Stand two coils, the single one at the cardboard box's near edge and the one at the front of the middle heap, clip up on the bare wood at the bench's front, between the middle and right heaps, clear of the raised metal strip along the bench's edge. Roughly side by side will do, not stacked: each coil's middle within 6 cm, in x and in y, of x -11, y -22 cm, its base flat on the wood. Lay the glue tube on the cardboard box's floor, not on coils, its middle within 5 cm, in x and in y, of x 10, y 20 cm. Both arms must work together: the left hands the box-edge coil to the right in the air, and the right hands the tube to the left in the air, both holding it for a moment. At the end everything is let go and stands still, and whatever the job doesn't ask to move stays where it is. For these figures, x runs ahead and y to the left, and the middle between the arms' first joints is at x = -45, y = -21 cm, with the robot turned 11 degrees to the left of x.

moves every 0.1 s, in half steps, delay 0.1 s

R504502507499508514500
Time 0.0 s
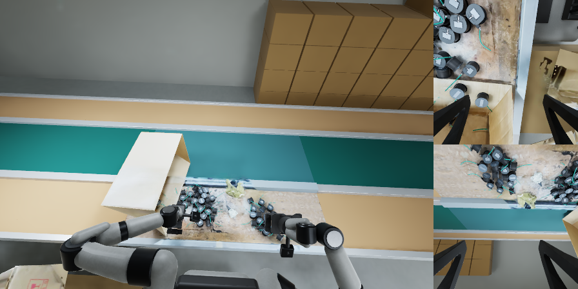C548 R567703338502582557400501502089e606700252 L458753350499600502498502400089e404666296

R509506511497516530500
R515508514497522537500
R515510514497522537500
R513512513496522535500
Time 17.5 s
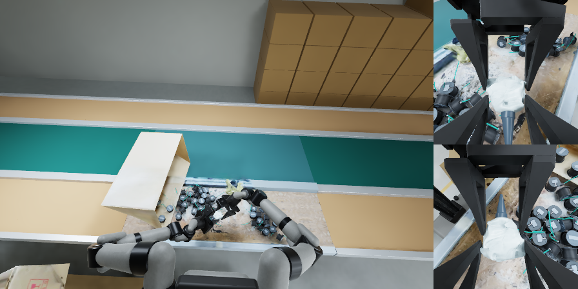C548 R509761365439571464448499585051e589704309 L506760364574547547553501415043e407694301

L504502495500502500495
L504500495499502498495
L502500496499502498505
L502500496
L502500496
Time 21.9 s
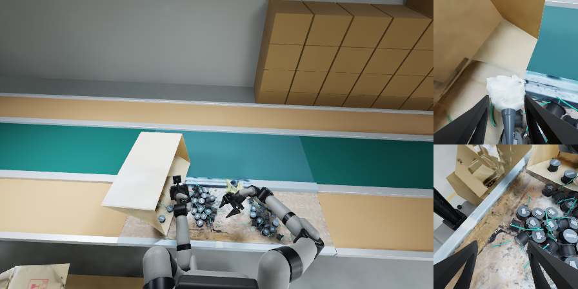C548 R514758367434562459447500585061e588696313 L446767415479549584597500524042e472747292

R499496503 L476508526
L477520521500498500500
L479528515e512490521
L483520515499498498500e516490518
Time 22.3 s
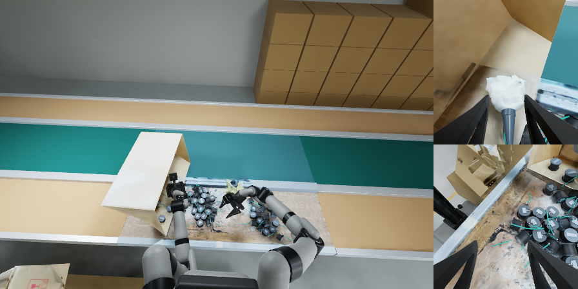C548 R514758367434562459447500585061e588696313 L442770420478549584597500525042e471745297

L487512513
L488508512
L486510508498498501500
Re496488505 L488510507
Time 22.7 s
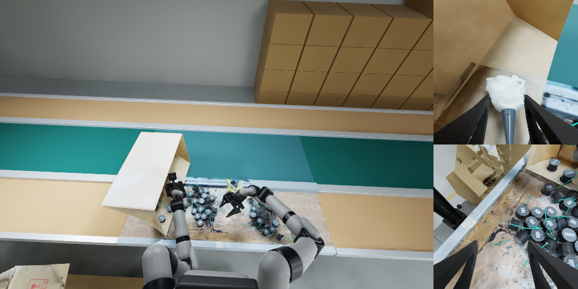C548 R514757368433562459448500585061e588695313 L441772422478550584597500526042e473744299

Re497486507 L487508506
L484508505
L487510506499496498500
L490506503e509494511
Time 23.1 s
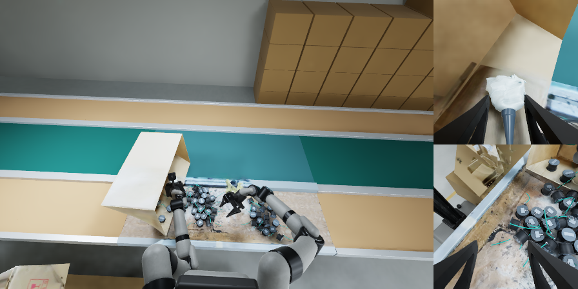C548 R514757368433562459448500585061e588694314 L440774423477550584596500526042e473743301

L492500502
L497500502
L494500501
L493500500
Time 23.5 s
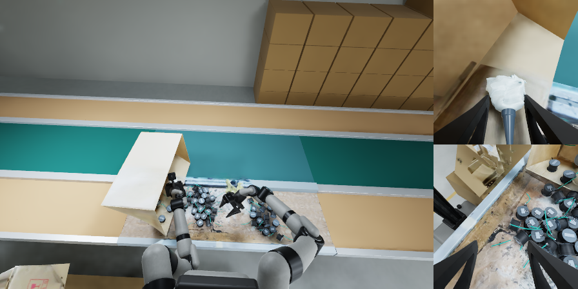C548 R514757368433562459447500585061e588694314 L440774423477550584596499527042e473742301

L493502500
L496502500
hold
hold
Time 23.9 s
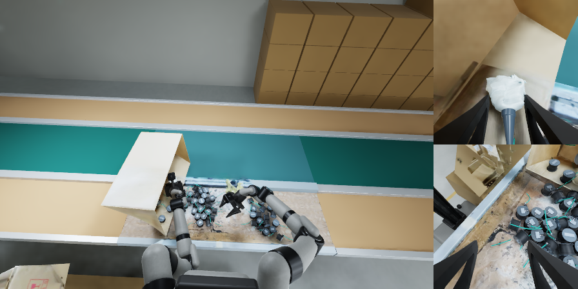C548 R514757368433562459448500585061e587694314 L439774423477550583596499527042e473742302

hold
L500506500
L500510500
L500512500
L499508498
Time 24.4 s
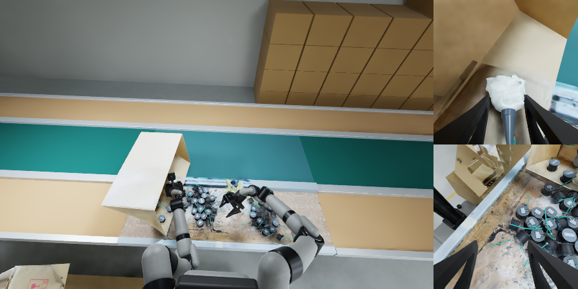C548 R514757368433562459448500585061e587694314 L439776423477550583596500527042e473742302

L500508500
L500510500
L499514498
L499508498
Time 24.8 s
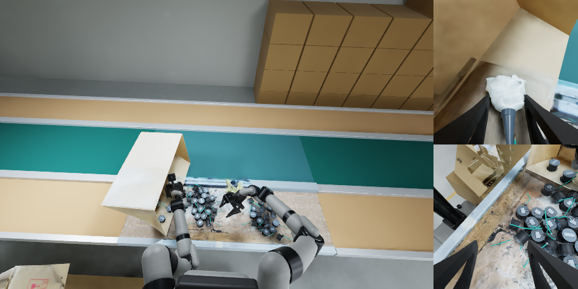C548 R514757368433562459448500585061e587694314 L439777423477550583596500527042e473742302

L500508500
L500512500
L499514498
L499510498
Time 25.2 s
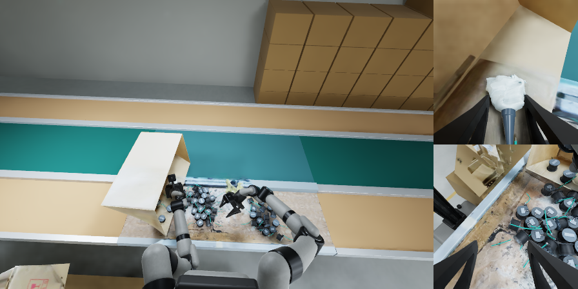C548 R514757368433562459448500585061e587694314 L439779423477550584596500527042e473742302

L498514497
L498516497
L500500500500500500500
L500500500
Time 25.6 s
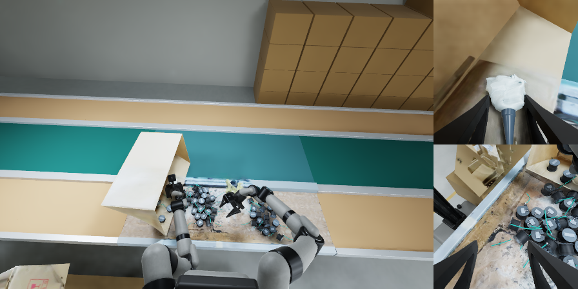C548 R514757368433562459448500585061e587694314 L439779424476549584596500527042e473742302

hold
hold
L501502497500500500514
L501502497500500500507
hold
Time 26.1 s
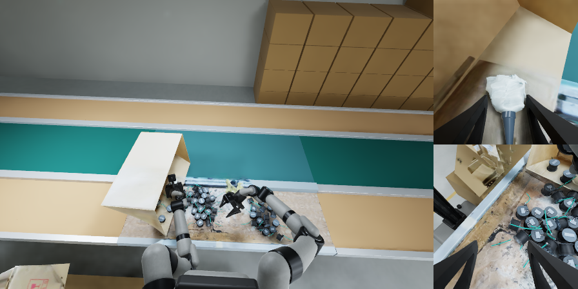C548 R514757368433562459448500585061e587694314 L439779424476549584596500527051e473742302

hold
hold
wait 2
L510476485497506499500
L519452470497512499500
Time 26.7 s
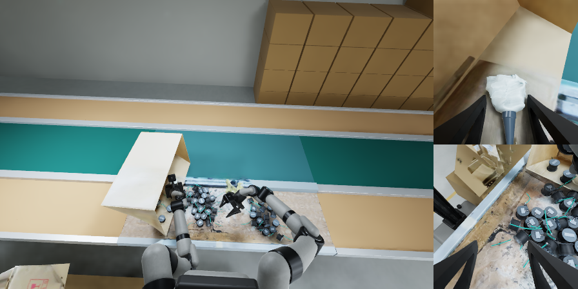C548 R514757368433562459448500585061e587694314 L439777423478550584597500526049e473743300

L534442456498520501500
L545456443496526500500
L545476440494528501500
L543484444495528503500
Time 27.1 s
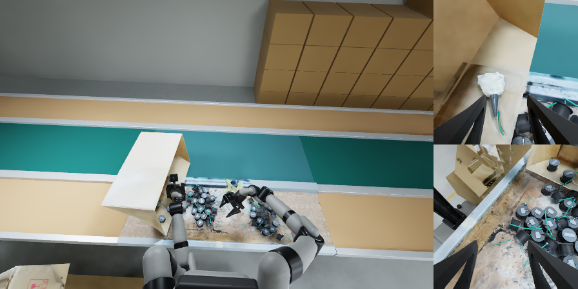C548 R514757368433562459448500585061e587694314 L448766413493550586600499509049e470747291

L539490456497524502500
L538490454496524500500
L542492446496528500500
L538492454497524499500
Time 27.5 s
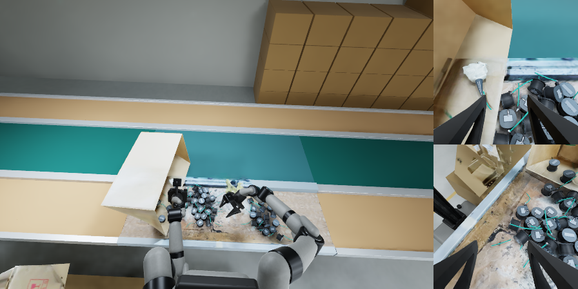C548 R514757368433562459448500585061e587694314 L456762404508552585600500491049e463750281

L531504446496520500500
L530506437496520500500
L533510431494522501500
L519524430494512501500e472500435
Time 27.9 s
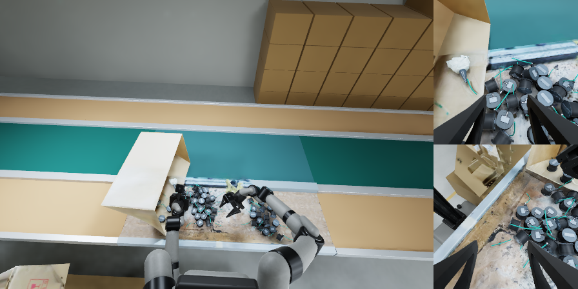C548 R514757368433562459448500585061e587694314 L462763392519554582597500477049e457751270

L507528430
L498528443
L484532451503486501500
L464534452505472504500
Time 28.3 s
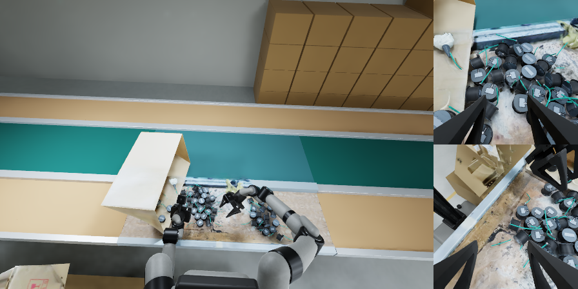C548 R514757368433562459448500585061e587694314 L463767381519554582598500478049e451750258

L475532459501478502500e483490452
L477530465501482502500
L473522472505478501500
L473528467503478501500
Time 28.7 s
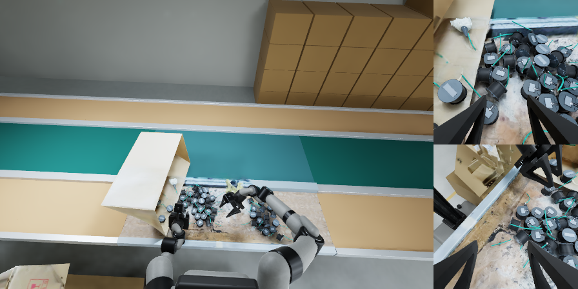C548 R514757368433562459448500585061e587694314 L458773373506552585600499493049e449748250

L479524473501484502500
L483516480501486502500
L486514485501488502500e531500481
L490514487500490500500e532500483
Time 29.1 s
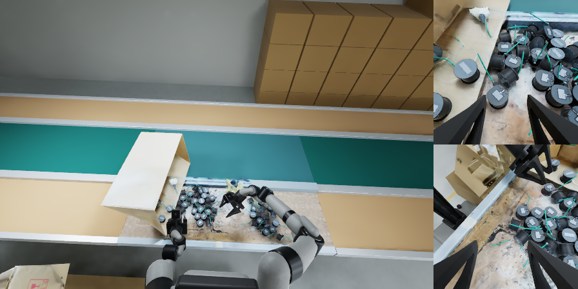C548 R514757368433562459448500585061e587694314 L454776369497551586600500503049e453748244

L493512488502492499500
L497510490
L494512490500494500500
L492510491500494500500
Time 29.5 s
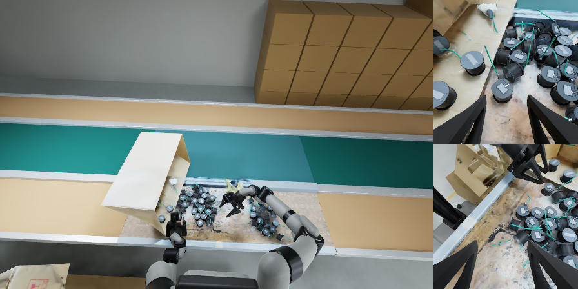C548 R514757368433562459448500585061e587694314 L454778367495550586600499507049e457747242

L492510491501494502500
L493508492e522500494
L495506496e520502498
hold
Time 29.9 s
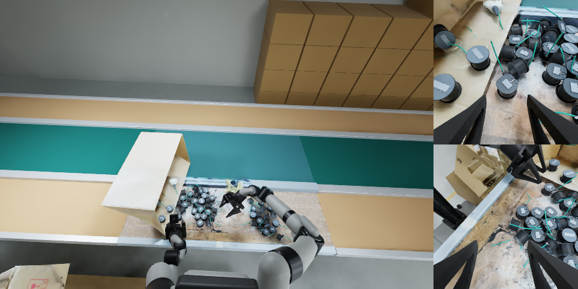C548 R514757368433562459448500585061e587694314 L452779366491550586599500510049e459747241

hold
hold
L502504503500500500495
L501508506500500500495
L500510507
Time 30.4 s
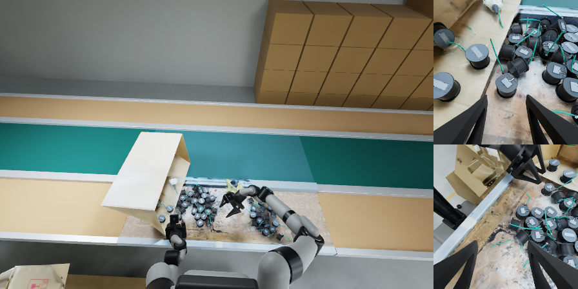C548 R514757368433562459448500585061e587694314 L453781366491551586599500510044e460747241

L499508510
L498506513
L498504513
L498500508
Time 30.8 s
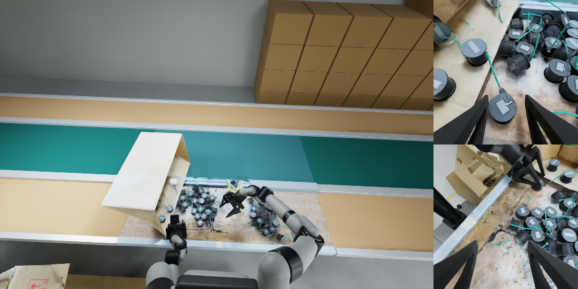C548 R514757368433562459448500585061e587694314 L453783367491551586599499510044e461748242

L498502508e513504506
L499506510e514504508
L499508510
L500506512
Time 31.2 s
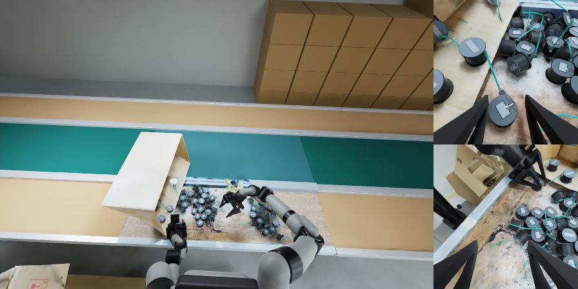C548 R514757368433562459448500585061e587694314 L452784368491551586599500510044e462748243

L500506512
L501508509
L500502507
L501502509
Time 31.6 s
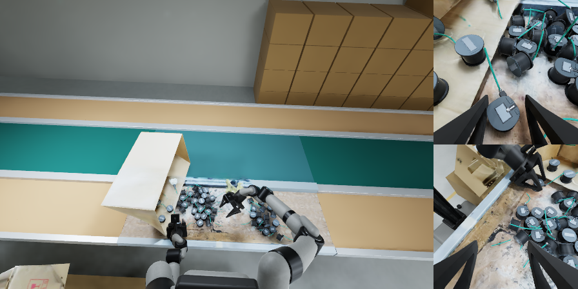C548 R514757368433562459448500585061e587694314 L452786369491551586599500510044e462749244

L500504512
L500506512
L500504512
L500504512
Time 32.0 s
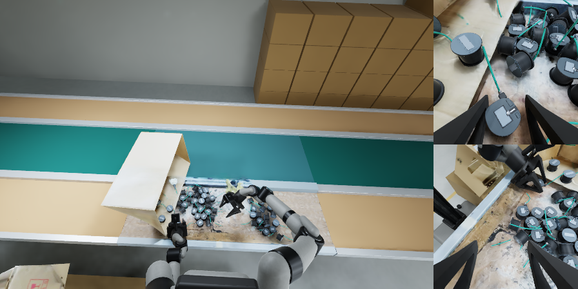C548 R514757368433562459448500585061e587694314 L452788370491551586599500510044e462749245

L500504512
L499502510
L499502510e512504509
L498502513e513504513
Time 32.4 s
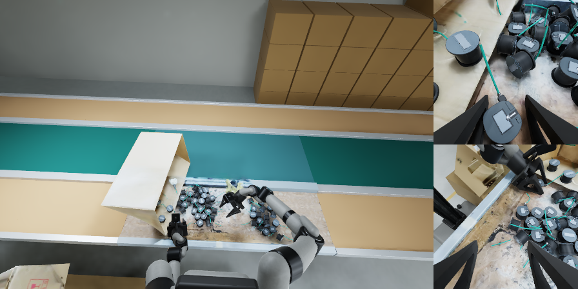C548 R514757368433562459448500585061e587694314 L453789372492551586600500510044e463749247

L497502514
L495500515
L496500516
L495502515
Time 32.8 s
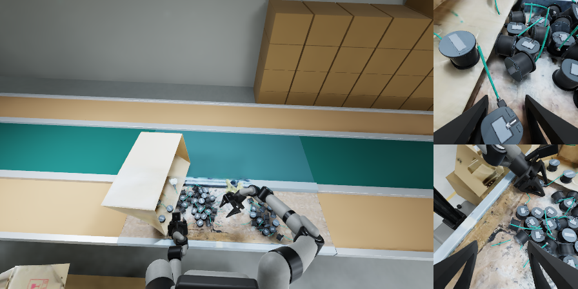C548 R514757368433562459448500585061e587694314 L453790374492551586600499510044e464750249

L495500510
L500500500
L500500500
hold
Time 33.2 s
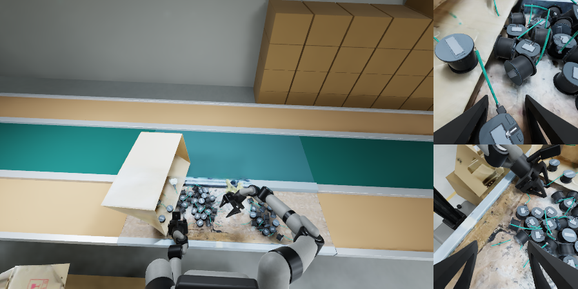C548 R514757368433562459448500585061e587694314 L453790375492550586599499510044e464750249

hold
L498498497500498500500
L498498492497498499500
L499500487
L499498487496496500500
L498500489
L498498489
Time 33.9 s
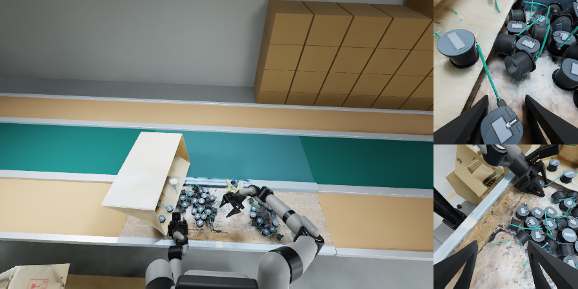C548 R514757368433562459448500585061e587694314 L453790373492552585599499511044e464750248

L497498488498496501500
L496498486
L496498486496496500500
L495500489
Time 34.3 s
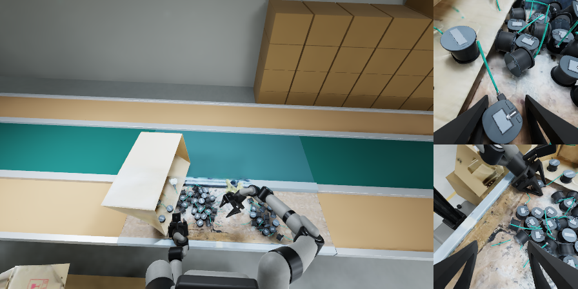C548 R514757368433562459448500585061e587694314 L453790370491553584599499512044e465749247

L497498490
L497498488497496502500e516498492
L498498485497494502500e518498491
L499498487
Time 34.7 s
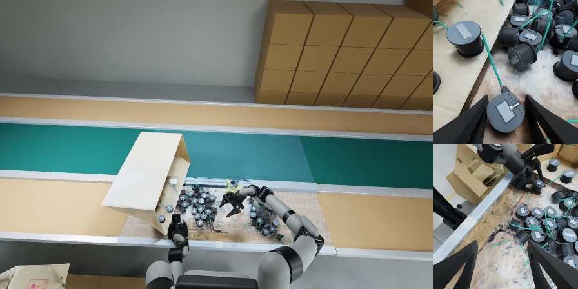C548 R514757368433562459448500585061e587694314 L453790368489555583599500514044e466749246

L497498490497498499500
L495498489496496500500
L495496489
L496498486498496501500
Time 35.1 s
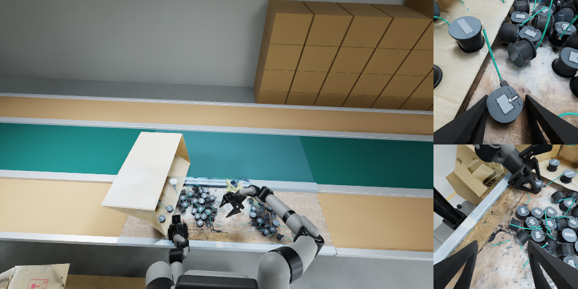C548 R514757368433562459448500585061e587694314 L453790367488556582599499515044e468749244

L498500485496496500500
L498498489
L497496495
L493498497e511500498
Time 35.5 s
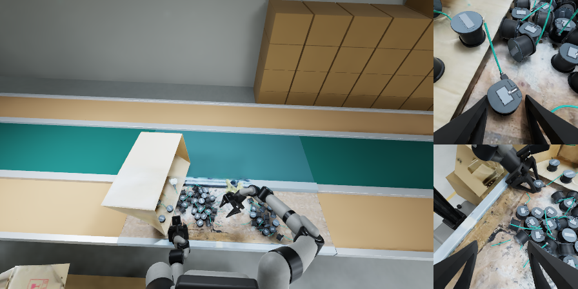C548 R514757368433562459448500585061e587694314 L453790365488557581599499516044e468748243

L495500496e512500500
L499498498
hold
hold
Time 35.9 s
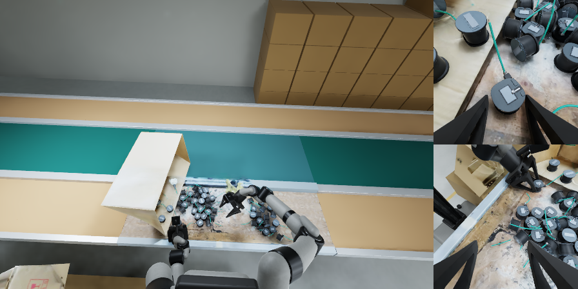C548 R514757368433562459448500585061e587694314 L453790365486557581599500517044e469748243

hold
hold
L500500500500500500460
L500500500500500500460
L500502500500500500466
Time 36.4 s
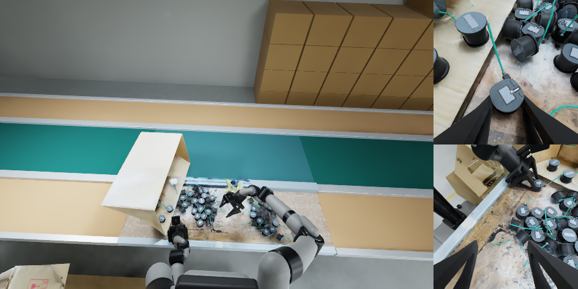C548 R514757368433562459448500585061e587694314 L453790365486557581599500517035e469748244

L500500500500500500466
L500500500500500500466
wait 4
L503472512500502500490
L506446525500504500490
L518422538503512501490
L527414540505516501490
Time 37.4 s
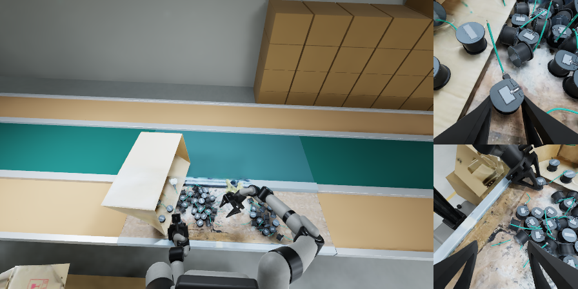C548 R514757368433562459448500585061e587694314 L455782367489559580599499514035e463748246

L532440525505526501490
L524464513502536508490
L520478506502536508490
L531478505503538505490
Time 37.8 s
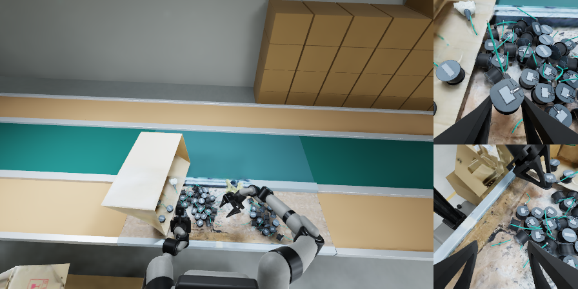C548 R514757368433562459448500585061e587694314 L463774370509558581600498490035e437744253

L531478505503536505490
L533480504503536505490
L540480501503538501490
L543482497502538499490
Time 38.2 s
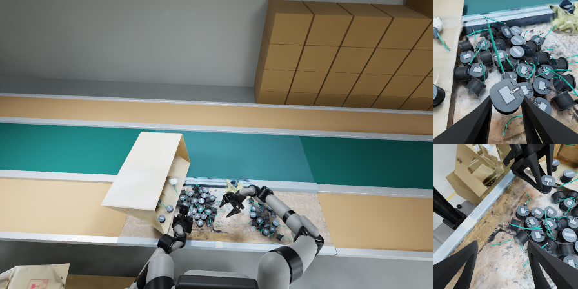C548 R514757368433562459448500585061e587694314 L471771370529557577594499465035e419735260

L545482496503538501490
L550480493503536501490
L555478490503536501490
L561474489504536500490
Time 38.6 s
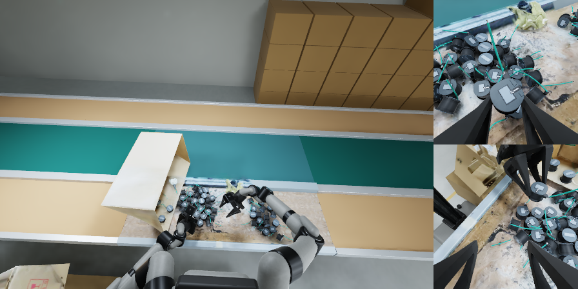C548 R514757368433562459448500585061e587694314 L482768367549556567581498442035e411728267

L536482494504522500490
L536482494504522500490
L553480484504530500490
L539482491504520500490e485470537
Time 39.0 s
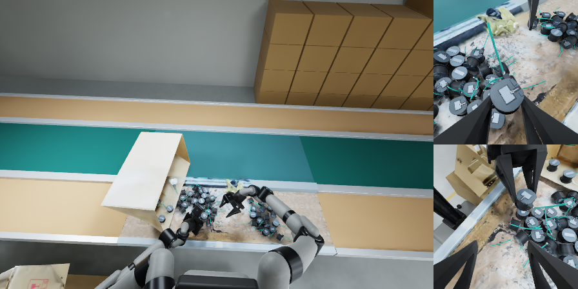C548 R514757368433562459448500585061e587694314 L493765363562555556568498426035e409723273

L536480497504520500490e486470543
L545482496504528500490
L533484501504520500490
L528488516504508500490
